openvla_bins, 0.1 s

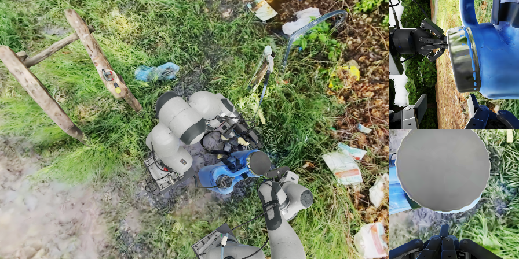R 379 276 1386, -22 -2 98, 95 -25 21, 0. L 336 89 1389, 66 75 4, -16 9 98, 65. Camera 1780, 0 -28 -96

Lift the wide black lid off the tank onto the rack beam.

127 127 127 128 128 128 0 129 129 127 128 128 128 186
